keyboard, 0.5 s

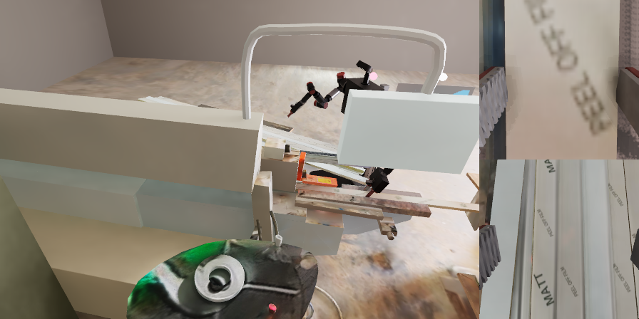R 451 1072 2373, -47 83 31, 57 1 82, 70. L 788 1158 1397, -37 93 8, 19 0 98, 58. Camera 1412, 0 55 84, 100 0 0

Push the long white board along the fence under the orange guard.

L> d1 j1 x41
